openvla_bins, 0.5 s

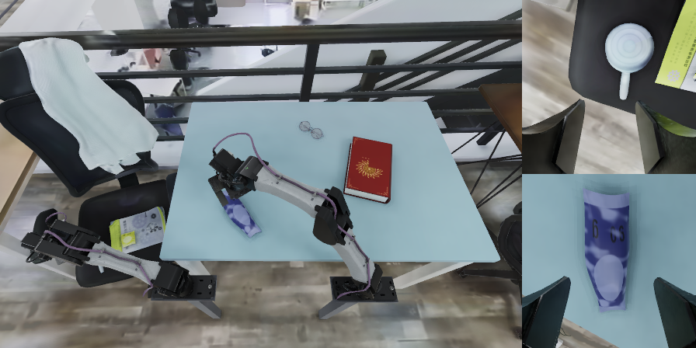R -92 70 963, -29 15 95, 83 -46 32, 87. L -773 334 1145, -28 17 94, 85 -40 33, 53. Camera 974, -1 -55 -84

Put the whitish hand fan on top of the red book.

123 129 130 128 127 127 255 121 133 134 128 129 128 153
